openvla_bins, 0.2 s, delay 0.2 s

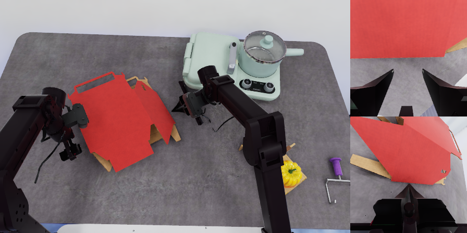R -1 -24 953, -76 33 56, -42 -91 -5, 0. L -332 91 826, 1 46 89, 48 77 -41, 70. Camera 850, 3 -48 -88

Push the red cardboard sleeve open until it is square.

126 129 128 128 128 128 0 135 126 131 128 128 128 204
